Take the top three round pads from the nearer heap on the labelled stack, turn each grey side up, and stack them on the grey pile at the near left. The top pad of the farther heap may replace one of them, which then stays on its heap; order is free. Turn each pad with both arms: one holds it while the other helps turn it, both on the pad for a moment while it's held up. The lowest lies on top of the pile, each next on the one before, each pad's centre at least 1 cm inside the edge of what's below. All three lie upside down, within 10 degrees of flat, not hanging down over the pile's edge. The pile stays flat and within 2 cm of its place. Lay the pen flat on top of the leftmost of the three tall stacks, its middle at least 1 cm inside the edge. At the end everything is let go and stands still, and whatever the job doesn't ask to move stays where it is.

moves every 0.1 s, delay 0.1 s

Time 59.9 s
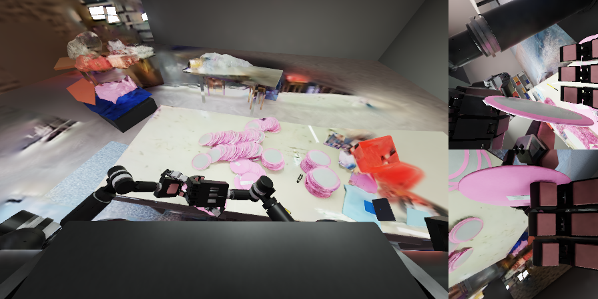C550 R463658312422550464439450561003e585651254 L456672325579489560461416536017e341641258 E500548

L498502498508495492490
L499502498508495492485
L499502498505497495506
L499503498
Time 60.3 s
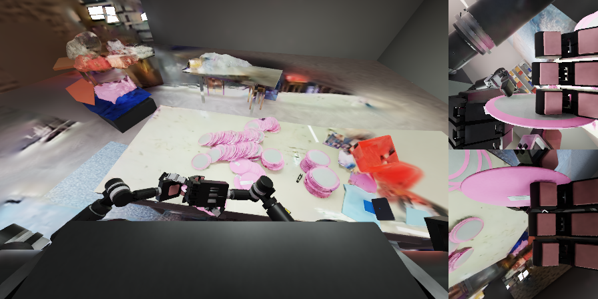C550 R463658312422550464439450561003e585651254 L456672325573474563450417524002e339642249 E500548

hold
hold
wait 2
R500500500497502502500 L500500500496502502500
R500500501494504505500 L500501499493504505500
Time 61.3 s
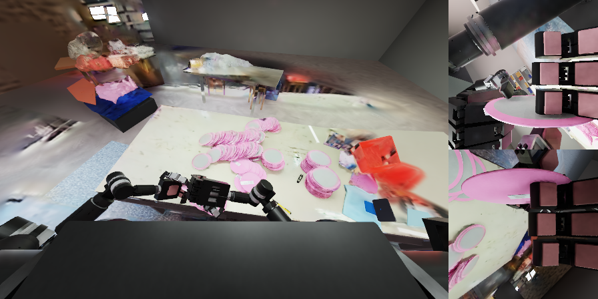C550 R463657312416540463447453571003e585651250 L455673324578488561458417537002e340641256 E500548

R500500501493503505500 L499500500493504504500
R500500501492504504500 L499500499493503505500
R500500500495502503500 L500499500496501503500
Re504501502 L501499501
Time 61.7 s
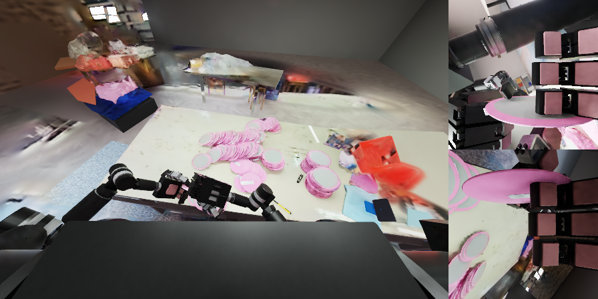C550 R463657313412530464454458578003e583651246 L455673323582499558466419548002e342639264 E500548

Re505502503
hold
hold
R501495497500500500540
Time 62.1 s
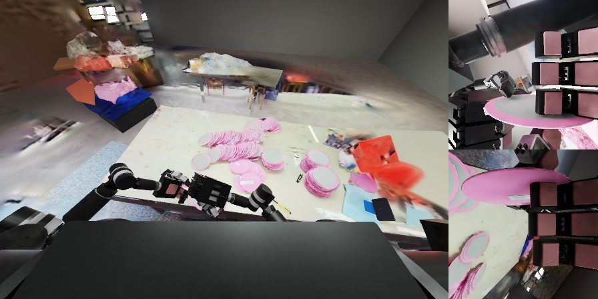C550 R463657313412529464454458578003e584652246 L455673323582500558466419548002e342639264 E500548

R502490493500500500540
R502490492501500500540
R502490492500500500540
R502491494500500500536
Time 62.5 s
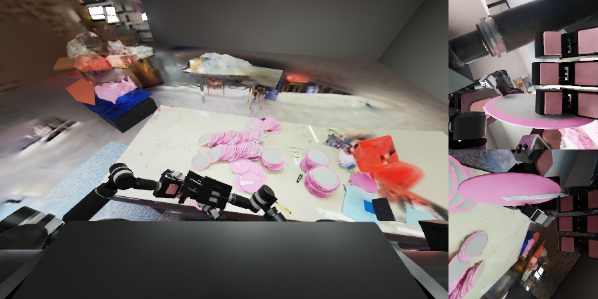C550 R464652310412529464454458578080e586653243 L455673323582500558466419548002e342639264 E500548

R502491494500500500520
R502490492500500500505e510504497
R502490492e511504497
R502490492
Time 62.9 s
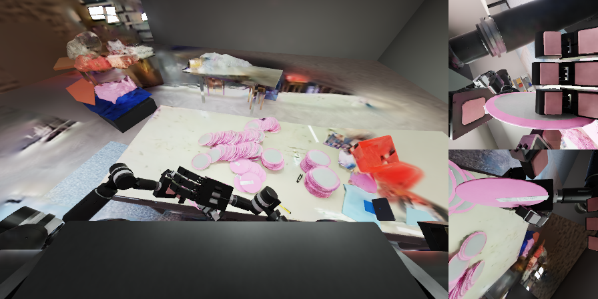C550 R465648307412529464454457578101e588654241 L455673323582500558466419548002e342639264 E500548

R502491493
R501496496
hold
hold
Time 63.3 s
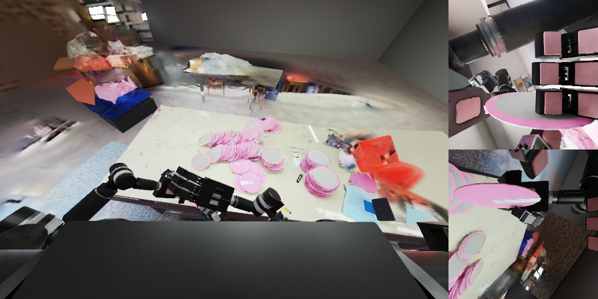C550 R465645305412529464454457578101e590654240 L455673323582500558466419548002e343640264 E500548

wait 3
L506497501498498497500e505504498
L523490505490492488500e518513493
L541483511479484477500e536524484
L548480518468476468500e552531472
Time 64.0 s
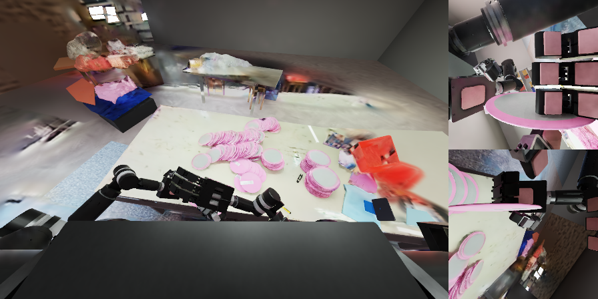C550 R465646305412529464454457578101e590654240 L462670325575496566450431553002e349644261 E500548

L544486525458470462500e566532459
L534502528449465458500e577528447
L519530525441462457500e582518437
L509561509436462459500e583505434
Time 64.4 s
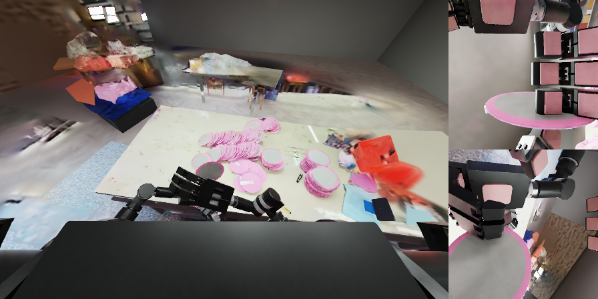C550 R465646305412529464454457578101e590654240 L478668338536521591407512534002e378655243 E500548

L507583484435464462500e580492435
L509593458438468466500e571482441
L515587441446473471500e559477452
L517566440458479479500e544478465
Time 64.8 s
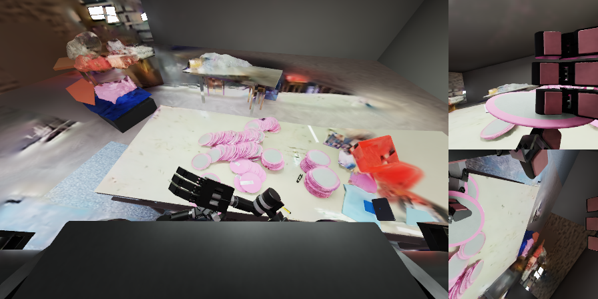C550 R465646305412529464454457578101e590654240 L481704328523582552433553447002e409652218 E500548

L512537459476488488500e525485480
L505512484492496495500e509494494
L501502498
hold
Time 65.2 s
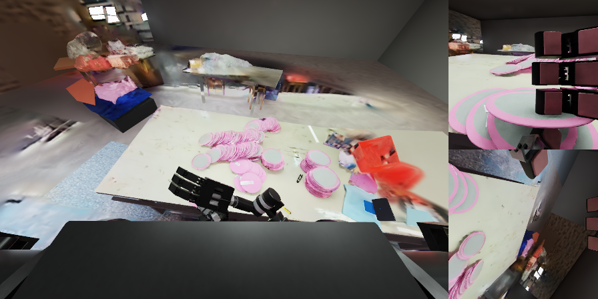C550 R465646305412529464454457578101e590654240 L485718315531590529451542423002e420646209 E500548

hold
hold
L500500500500500500540
L500500500500500500540
L500500500500500500540
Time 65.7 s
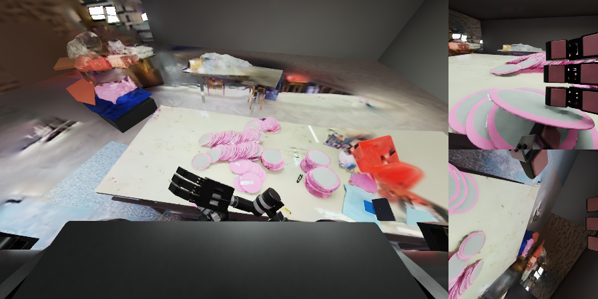C550 R465646305412529464454457578101e590654240 L485718315531590529451542423043e420646209 E500548

L500500500500500500540
L500500500500500500540
L500500500500500500537
L500500500500500500519
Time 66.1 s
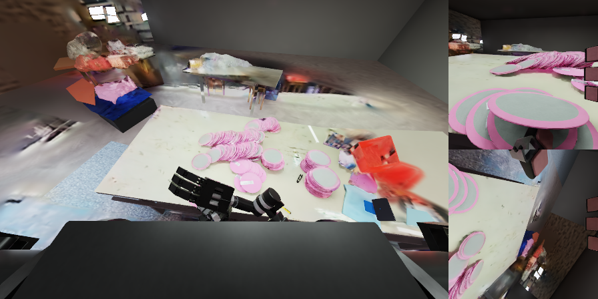C550 R465646305412529464454457578101e590654240 L485718315531590529451542423105e420646209 E500548

hold
hold
hold
hold
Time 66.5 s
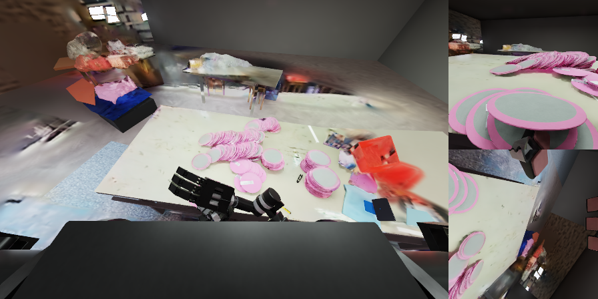C550 R465646305412529464454457578101e590654240 L485718315531590529451542423117e419647210 E500548

L499502500493501497500
L499504500486502494500
L499504502486502495500
L499506502486501495500
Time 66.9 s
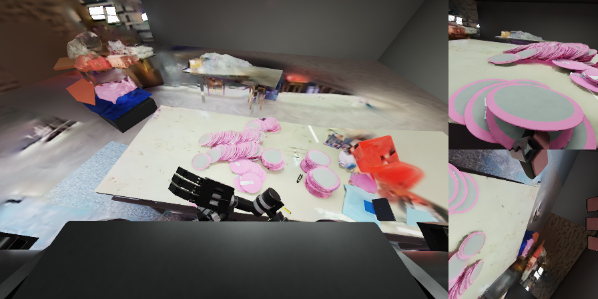C550 R465646305412529464454457578101e590654240 L485719314537592515452533419117e418648211 E500548

L499506502486501494500
L500506502486502494500
L500505499486502494500e487508515
L499503495485501494500e487507512
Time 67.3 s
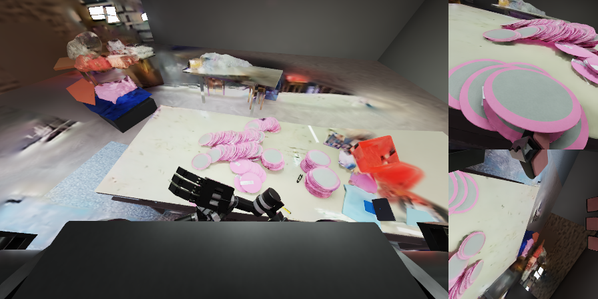C550 R465646305412529464454457578101e590654240 L485722314546588492453517414117e414650217 E500548

L499504494486502494500
L500504495486502493500
L500504495485501494500
L500504494485501494500
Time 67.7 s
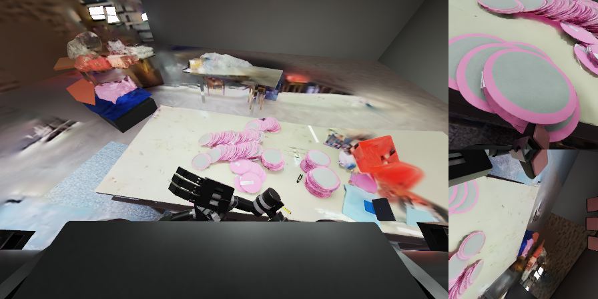C550 R465646305412529464454457578101e590654240 L485724311555578470451501413117e410652223 E500548

L500504494485502494500
L499504495486502494500
L499503498492501496500
L500495498
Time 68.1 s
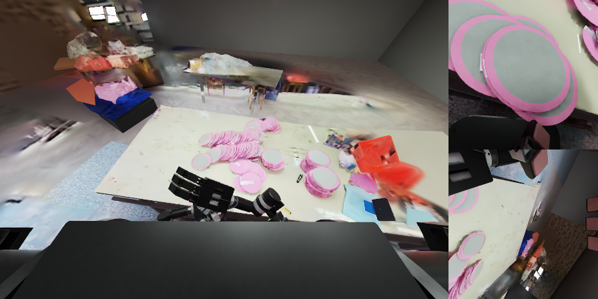C550 R465646305412529464454457578101e590654240 L485725308560564453448486415117e408654229 E500548

L500489496
L500489494
L500488494
L500488494
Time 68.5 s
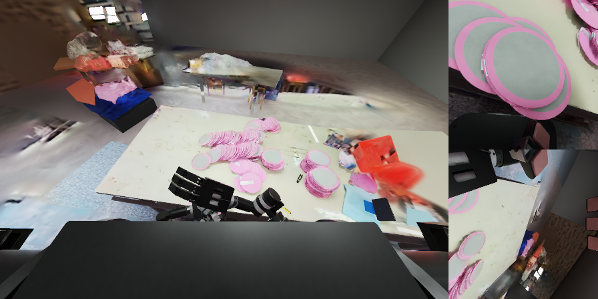C550 R465646305412529464454457578101e590654240 L486720306561564452448486415117e408653226 E500548

L500493497
hold
hold
hold
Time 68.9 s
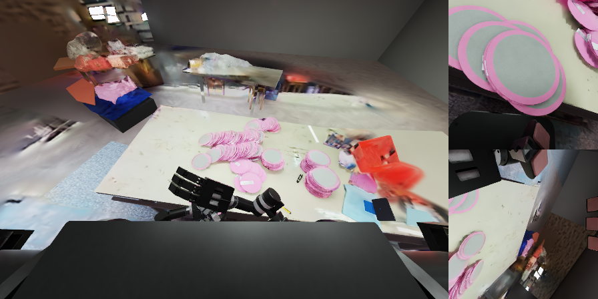C550 R465646305412529464454457578101e590654240 L486718305561564452448486415117e407653224 E500548

hold
L498501501501500501500e499500499
L495501506504500503500e497501500
L490501512509502504500e494502502
L485500518512503506500e490503506
L481499524515503508500e487503507
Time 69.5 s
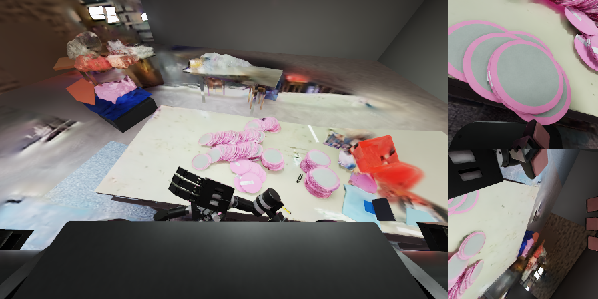C550 R465646305412529464454457578101e590654240 L482719309556571458447492415117e405654225 E500548

L477497528519505510500e484504508
L474494532522506511500e481504510
L472490536525507512500e479504511
L471486538527508514500e476503513
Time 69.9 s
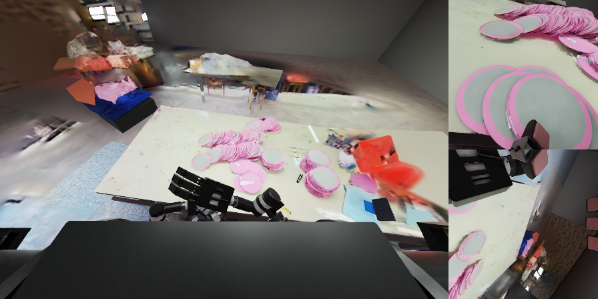C550 R465646305412529464454457578101e590654240 L472716322541589481441510420117e398655229 E500548

L470481539529509515500e474503514
L471476538530511515500e473502515
L472472537531512516500e471500516
L475468535532513517500e469499516
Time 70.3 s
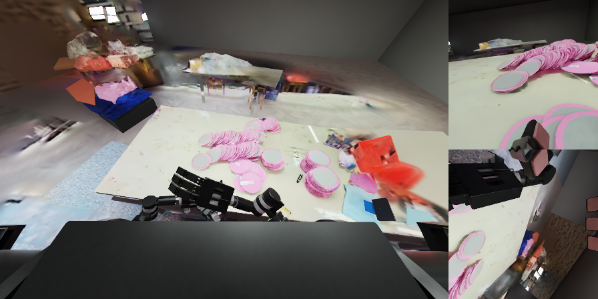C550 R465646305412529464454457578101e590654240 L459707339519596521425528440117e386656235 E500548

L478465530533514517500e468498516
L480463525534515517500e467496515
L484462519533517518500e467494515
L487463513532518519500e467493515
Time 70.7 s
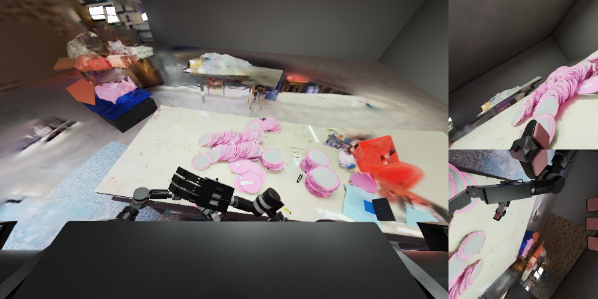C550 R465646305412529464454457578101e590654240 L450690351505575565407527476117e372655241 E500548

L490466507532518518500e467491514
L492469500531519518500e467490512
L492474494530520519500e468488512
L492479490528520518500e469487511
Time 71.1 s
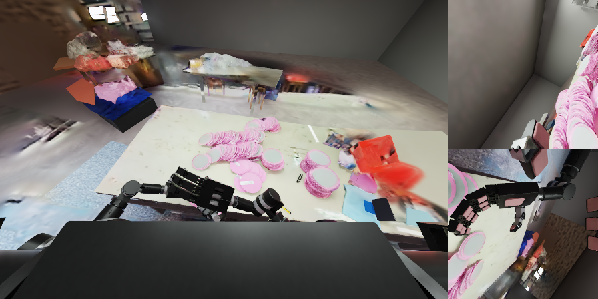C550 R465646305412529464454457578101e590654240 L446674352516532593402496518117e357650248 E500548

L493484487526520518500e471487510
L492489484525520518500e472486508
L489493482522519517500e473485507
L488497480520518516500e475485505
